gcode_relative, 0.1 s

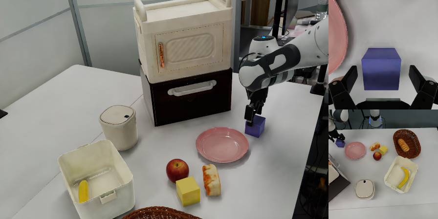R 472 -312 56, 1 0 -100, -3 -100 0, 89. Camera 156 702 832, 49 -66 -56, -83 -55 -8

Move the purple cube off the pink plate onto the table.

G91 G1 X0.2 Y0.2 Z11.3 A0.0 B0.0 C0.0 S88.7
